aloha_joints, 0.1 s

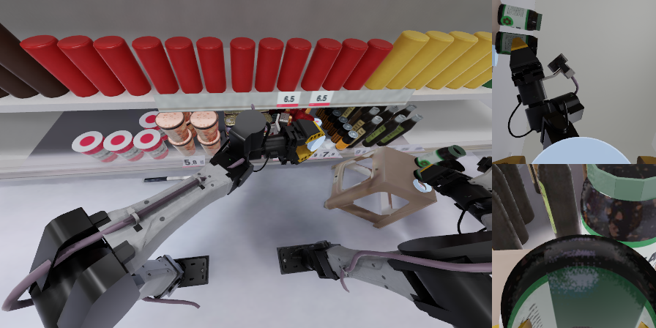R joints -78 92 69 -14 -48 -22, 210 -624 206, 85 -36 -39, -44 -89 -11, 44. L joints -44 98 69 33 44 -103, 278 -192 303, 4 -100 5, 15 6 99, 46. Camera 77 11 572, 48 -8 -87, -9 -100 4
[-0.759, 1.707, 1.211, 0.578, 0.768, -1.790, 0.49, -1.365, 1.611, 1.213, -0.242, -0.846, -0.390, 0.47]

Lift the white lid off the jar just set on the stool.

[-0.759, 1.707, 1.211, 0.578, 0.768, -1.790, 0.36, -1.389, 1.650, 1.299, -0.303, -0.952, -0.500, 0.35]
